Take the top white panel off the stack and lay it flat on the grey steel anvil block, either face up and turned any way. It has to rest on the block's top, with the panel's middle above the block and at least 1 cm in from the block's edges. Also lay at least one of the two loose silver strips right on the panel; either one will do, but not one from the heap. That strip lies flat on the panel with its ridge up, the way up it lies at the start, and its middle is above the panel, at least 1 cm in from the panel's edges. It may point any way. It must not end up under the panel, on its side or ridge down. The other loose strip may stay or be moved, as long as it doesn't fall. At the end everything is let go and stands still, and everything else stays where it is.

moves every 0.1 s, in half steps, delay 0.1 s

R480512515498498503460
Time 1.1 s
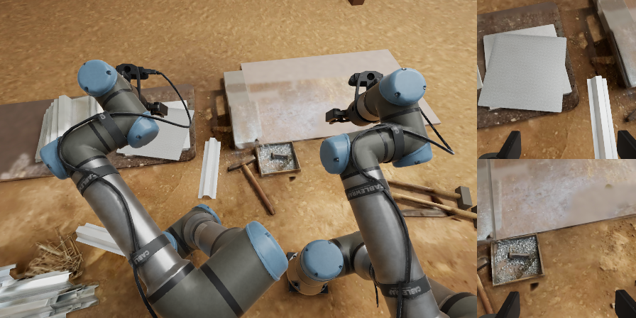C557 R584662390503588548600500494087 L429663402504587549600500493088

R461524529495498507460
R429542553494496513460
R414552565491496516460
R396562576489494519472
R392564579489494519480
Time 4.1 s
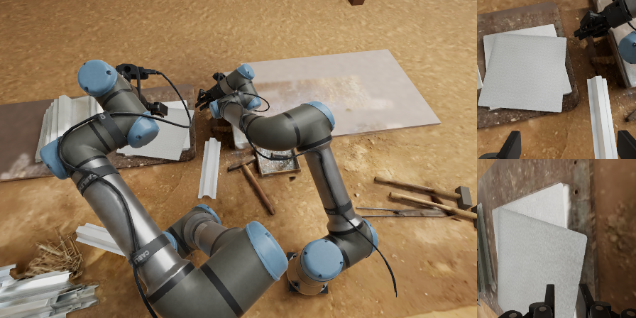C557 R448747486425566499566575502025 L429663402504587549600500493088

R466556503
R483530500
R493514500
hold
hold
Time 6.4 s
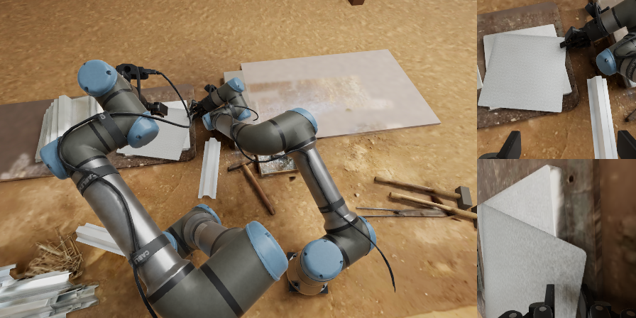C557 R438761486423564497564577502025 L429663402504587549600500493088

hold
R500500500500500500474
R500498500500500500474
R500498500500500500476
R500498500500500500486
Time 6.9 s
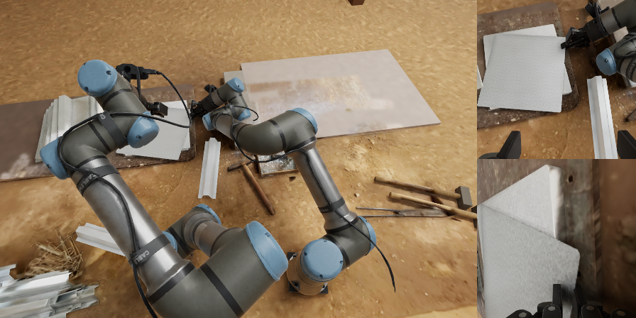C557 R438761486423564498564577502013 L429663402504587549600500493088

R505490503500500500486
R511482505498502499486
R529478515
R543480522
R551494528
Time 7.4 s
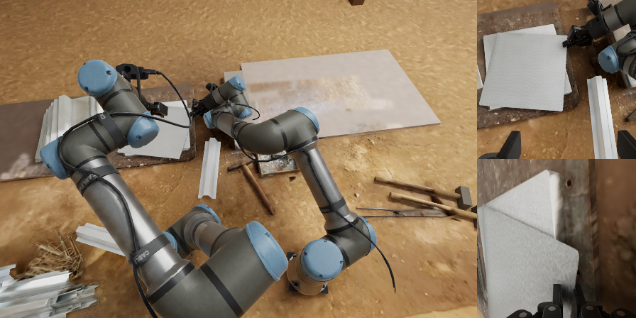C557 R442759488423564497564577501013 L429663402504587549600500493088

R549500527
R542506524
R538512519
R521508512
R511504505
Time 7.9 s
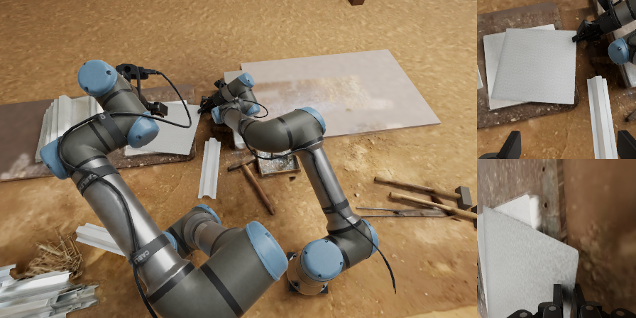C557 R451760493423564498564577501012 L429663402504587549600500493088

hold
hold
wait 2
R500502500500500500521
R502502501500500500521
R502502501500500500521
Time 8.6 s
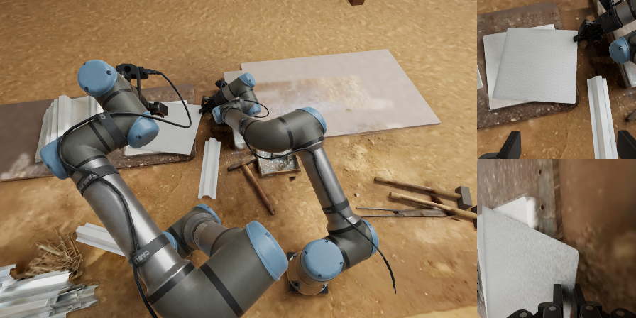C557 R451760493423564498564577501022 L429663402504587549600500493088

R502500501500500500512
R507498500
R517496500
R525492495500504500500
R528482490
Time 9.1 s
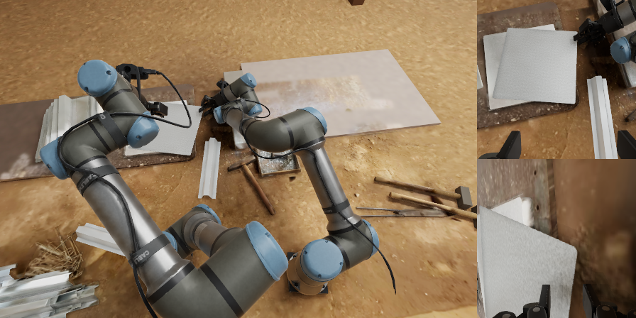C557 R454760492423564498564577501034 L429663402504587549600500493088

R515472471502514504500
R504466456503520507500
R492464448502526508500
R489466453500522507500
R492478473499514504500
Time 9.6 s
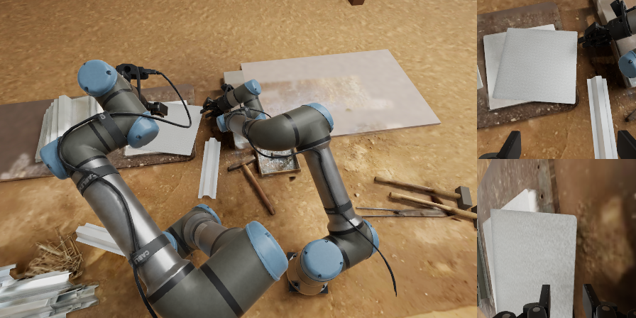C557 R455754483421561510560580491034 L429663402504587549600500493088

R496488488
R500494500
R500496500
R500496500
R499494502
R500496500
hold
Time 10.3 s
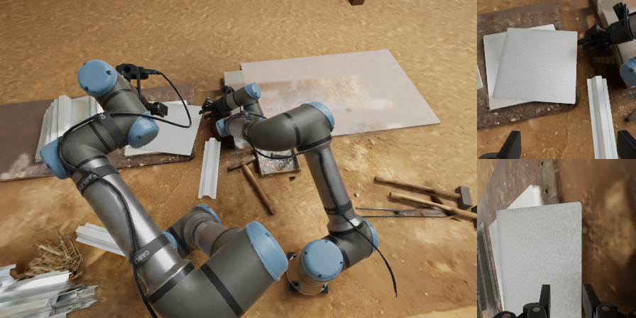C557 R455753482421560512559580491034 L429663402504587549600500493088

hold
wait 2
R499500502500498500500 L488520482497490498478
R499498502500494500500 L475542466493482495478
R497498501500490500500 L456572440488468492479
R500504500500488500500 L448586428487462491500
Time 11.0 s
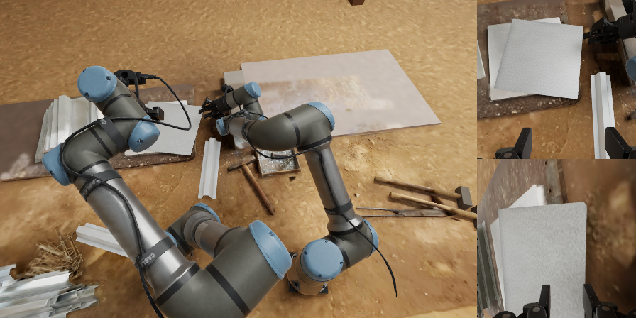C557 R454752482421560509560580493034 L425670397501589546600497503066

R499508502500486500500 L440600415485456490500
R501508503500486500500 L438604411485454490500
R501506503500486500500 L436606410484454489500
R502506501500486500500 L438606411484454489500
R502506501500488500500 L437606412484454489500
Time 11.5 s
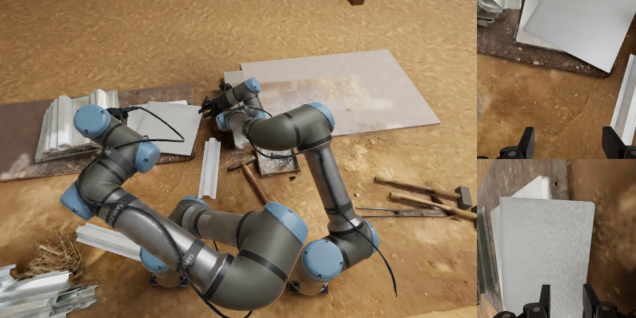C557 R454752483420560501560580500034 L411693377495594534592492538066

R502508501500492500500 L438606411485454490500
R502508501 L438604411484454489500
R500506500 L438604411484454489500
R500506500 L438604411484452489500
R500506500 L436606410485452490500
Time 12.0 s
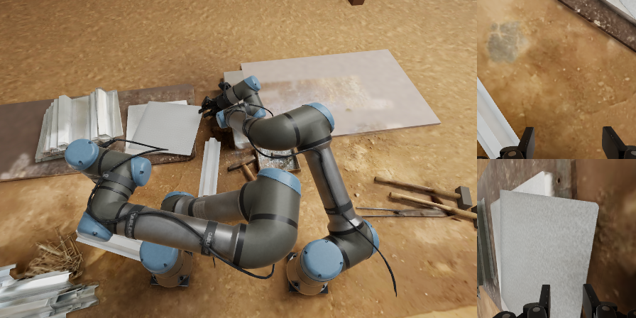C557 R454753483420560498560580502034 L395720354493598518568492573066

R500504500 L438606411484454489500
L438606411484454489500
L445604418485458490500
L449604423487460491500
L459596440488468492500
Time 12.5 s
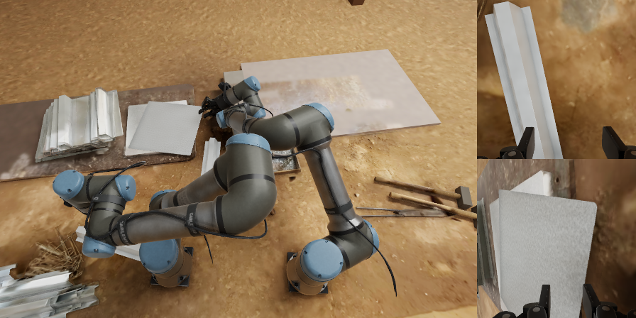C557 R454753483420560498560580502034 L382743336497600504539497592066

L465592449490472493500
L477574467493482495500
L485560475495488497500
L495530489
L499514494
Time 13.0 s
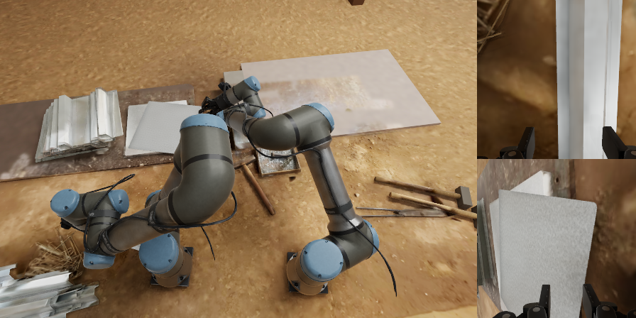C557 R454753483420560498560580502034 L377757329500600500528500596066

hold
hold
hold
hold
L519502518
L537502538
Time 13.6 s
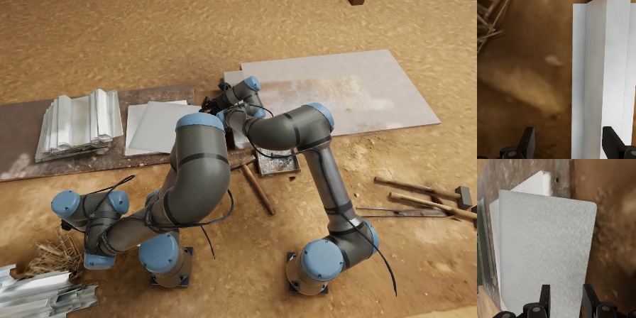C557 R454753483420560498560580502034 L378757330500600500528501596066

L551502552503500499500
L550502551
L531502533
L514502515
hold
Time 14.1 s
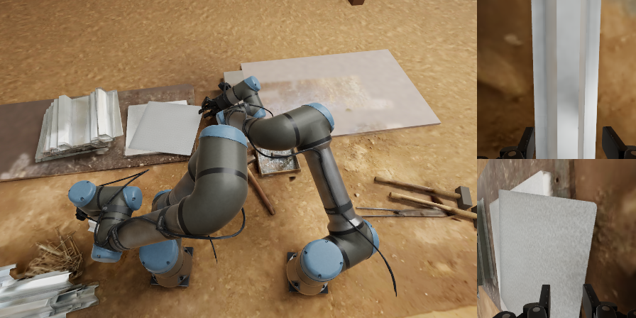C557 R454753483420560498560580502034 L387757338500600501528499596066

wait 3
R500506500 L497506501
R498510499 L497514501
R498516499 L497518501500502500500
R497518498 L499514502
R497522498 L499510502
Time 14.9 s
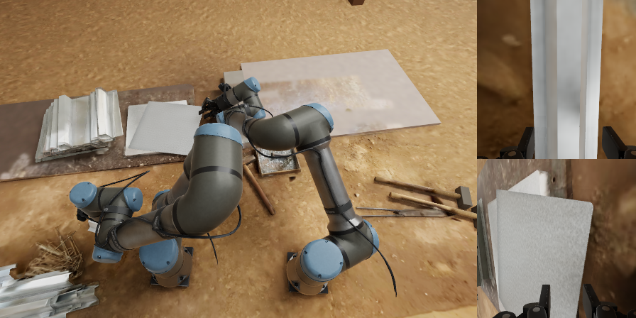C557 R454755483420560498560580502034 L386760339500600501529499596066

R495522497 L499508502497500501500
R494522498498498499500 L499508502
R494520498 L500506500
R491518499 L500506500
R488514496 L501508498
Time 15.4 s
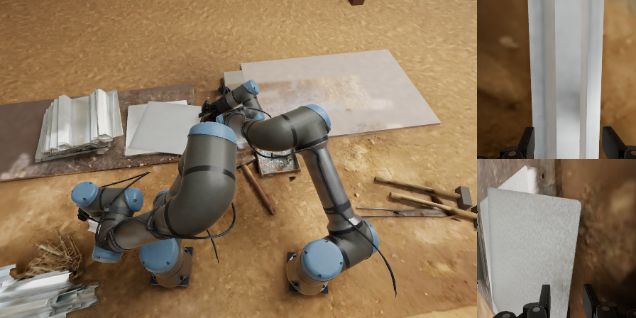C557 R453760482420560497560580501034 L386761339499600500529501596066

R481510499 L500508500
R478506500 L500508500
R477504498 L500512500
R477504498 L501516498
R478504500 L503518499
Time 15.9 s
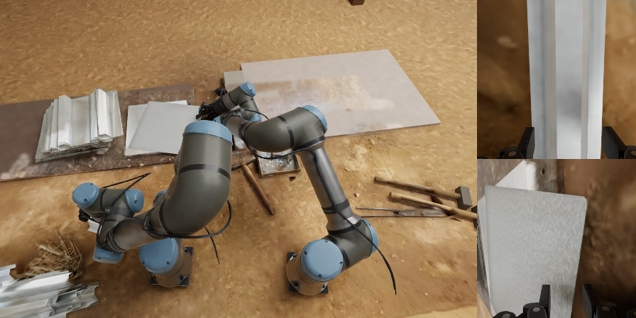C557 R448762482420560497560580501034 L386764339499600500529501596066

R478504500 L500514500
R481504499 L500512500
R484504499 L500508500
R490502500 L502504501
R496500499
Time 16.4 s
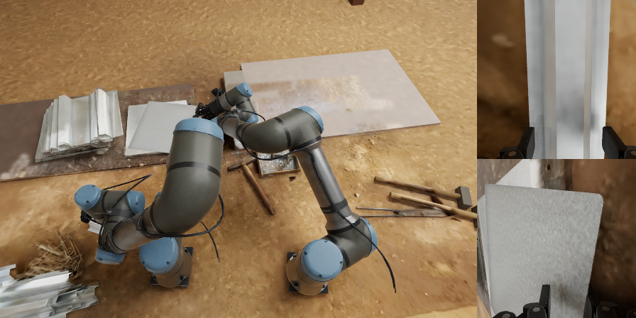C557 R445762482420560497560580501034 L386766339499600500529501596066

hold
hold
hold
R498500499500500500466 L501500498500500500460
R498498499500500500466 L501500498500500500460
R498498499500500500467 L500498500500500500460
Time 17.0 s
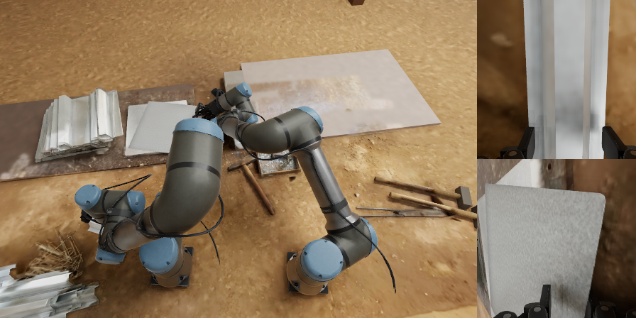C557 R445762482420560497560580501024 L386766339499600500529501596048

R498498499500500500476 L500498500500500500460
R497480501501500503476 L500498500500500500460
R497462501501502506476 L498498499500500500460
R493434500501502516490 L500484500500500500460
R492420502500502522478 L500468500
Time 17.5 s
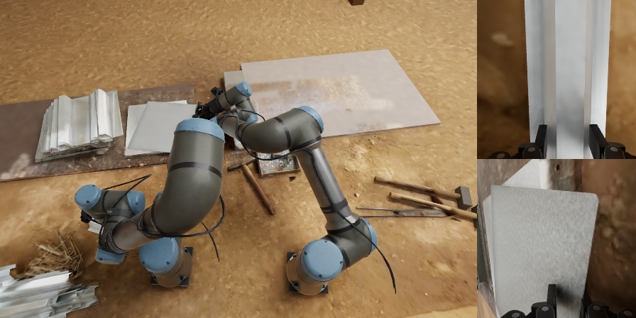C557 R444755482417556498556583501018 L386765339500600499529501596042

R487408501500500532480 L496448502
R484402501499500536483 L497440505
R488402499501500534486 L494434515
R498408499498500528490 L495432525
R513408499500500517493 L493430539
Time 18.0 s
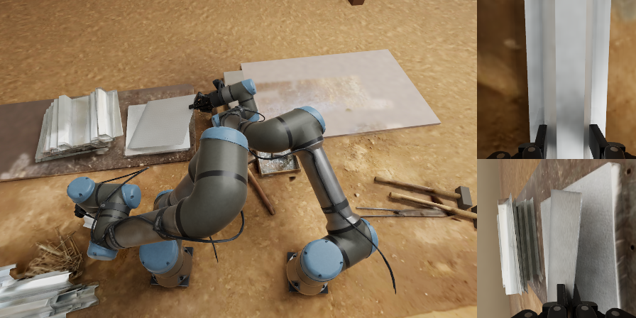C557 R441736482407536498536593501004 L385752341500600499529501596042

R523408499500500510495 L492430543
R526416498 L491430548
R523426499501500503495 L491430548
R513456499 L493438541
R506478499 L493448534
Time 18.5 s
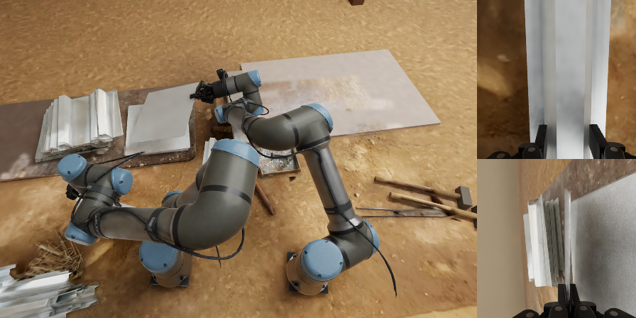C557 R446720481405531498531595501004 L384737351499600499529501596042

R503494499 L497472518
R503494499 L499488509
R502494501
R502496501
hold
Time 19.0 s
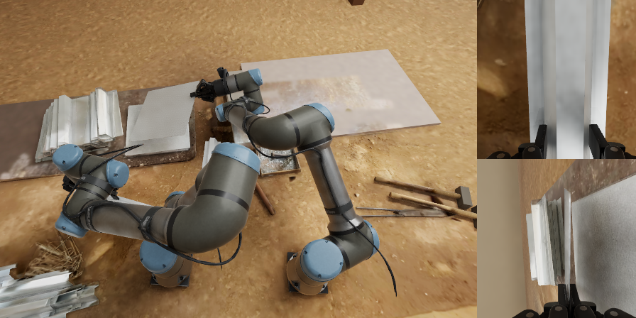C557 R446719481405531498531595501004 L383733353500600499529501596042

hold
hold
R533500498500512500495 L513500516
R566502497500524500495 L528500534
R610502496500542500495 L546498556
R630502495500552500495 L554496566
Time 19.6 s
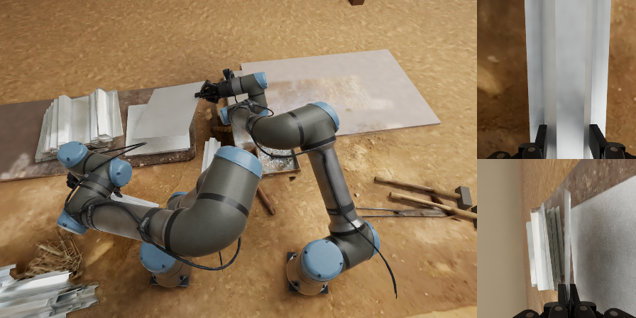C557 R456720481406531510531595497004 L388733359500600499529501596042

R647502495499558502495 L560496575
R650502494499558502495 L561496576
R652502495500558500495 L563496578
R653500494500560500495 L563496578
R654500495500560500495 L563498578
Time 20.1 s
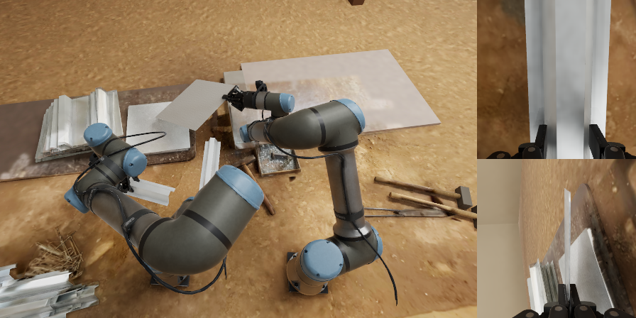C557 R490720479420531551526595483004 L402733376500600499529501596042

R653502494499558502495 L561498576
R645504494500554500495 L563498578
R637508492500552500495 L563496578
R604518494500540500495 L563496578
R576528496500530500495 L563496578
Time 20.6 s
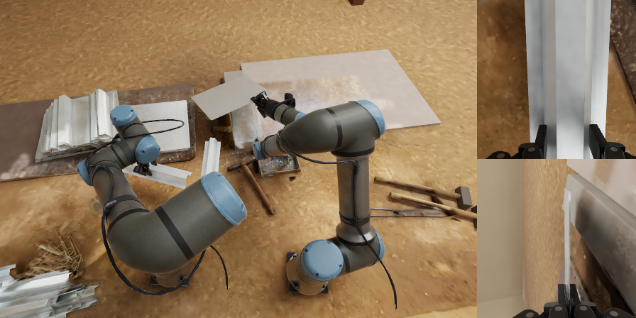C557 R522722477448531580517595474004 L416732394500600499529501596042

R536544498498514499495 L563498578
R519560496495506497495 L563498578
R506572492486500493495 L563498578
R509576487481500489495 L563496578
R509582484476500486495 L563496578
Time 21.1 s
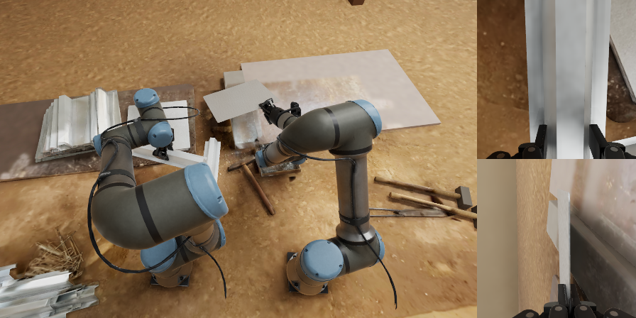C557 R527734476454538580519592467006 L431732411500600499529501596042

R509580484477500487494 L564496576
R506580487479500488492 L563498578
R505576489481500489490 L563498578
R505568493484500491488 L561498576
R502558494487500494486 L563498575
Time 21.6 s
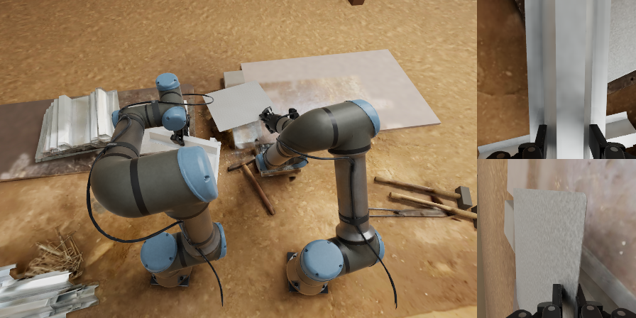C557 R529749473458553573526585454015 L446731429499600500529501596042

R502546497492500494485 L553498564
R501536498493500495483 L544498552
R501524498497500498483 L522498528
R500514500498502499482 L511500512
R500508500
